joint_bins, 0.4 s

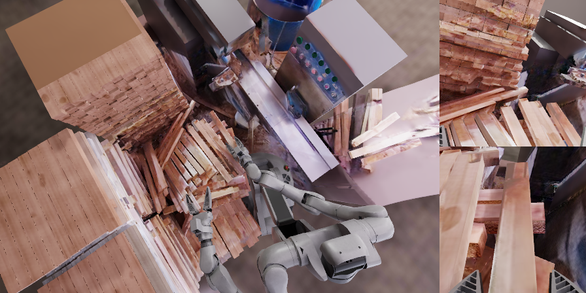R joints -62 13 -47 -83 6 -44 -34, 562 193 -85, 80 20 -57, 36 -91 20, 60. L joints 143 0 -60 -145 -65 25 -26, 290 465 147, 95 -1 -33, 10 -94 33, 119. Camera 310 341 1208, 18 -5 -98, -24 -97 0

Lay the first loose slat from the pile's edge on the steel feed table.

130 126 125 129 134 129 125 10 128 128 128 128 128 128 128 252
